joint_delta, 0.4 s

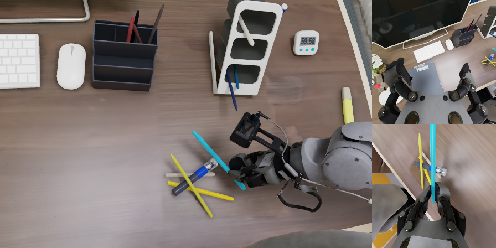R joints -5 -31 -33 -120 0 9 22, 253 -94 77, 7 57 -82, 67 -63 -39, 8. L joints 101 -53 -145 -121 12 -32 -80, 357 450 368, 77 -29 -57, -37 -93 -3, 121. Camera 155 185 802, 27 -24 -93, -12 -97 22

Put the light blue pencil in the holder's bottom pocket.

R523533521518578456537492
